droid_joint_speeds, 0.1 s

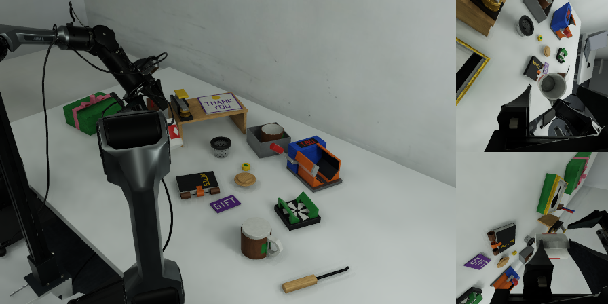R joints 59 92 -56 -70 17 -31, 273 53 167, 63 52 -58, 16 64 75, 48. L joints -10 88 -70 -42 60 2, 328 111 199, 21 -63 -75, 1 -77 64, 86. Camera -274 -748 738, 60 59 -54, 70 -71 -1

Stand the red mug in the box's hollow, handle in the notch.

[-0.01, 0.00, 0.02, -0.05, -0.01, 0.04, 0.95, 0.00, -0.01, 0.00, 0.01, -0.04, -0.01, 0.13]
